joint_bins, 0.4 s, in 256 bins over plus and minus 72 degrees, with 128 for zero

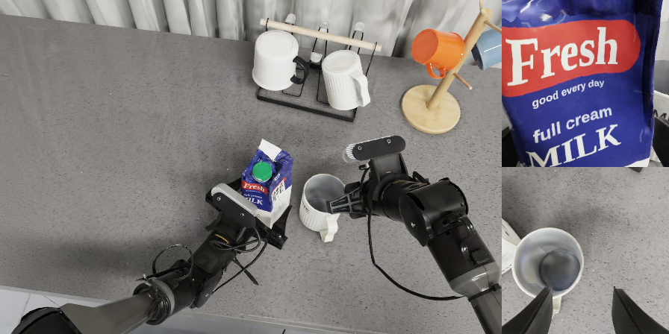R joints 26 93 -86 -2 57 6, 374 -125 166, 50 19 -84, 35 -94 0, 44. L joints -38 99 -42 -13 -39 8, 384 39 90, 85 -47 -22, -49 -87 -1, 96. Camera 12 40 866, 49 3 -87, 9 -100 2

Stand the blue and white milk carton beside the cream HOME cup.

128 128 128 128 128 128 114 128 128 128 128 129 128 255
